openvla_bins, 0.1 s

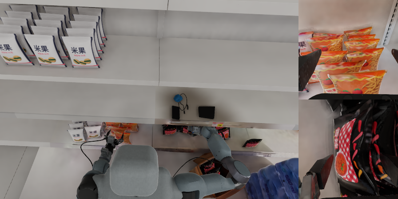R 361 262 1495, -22 11 97, 18 -97 15, 73. L -244 240 1290, 20 -64 74, 98 19 -11, 101. Camera 1602, 2 -55 -84

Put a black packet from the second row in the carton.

128 128 129 127 128 128 183 128 128 128 128 128 128 255
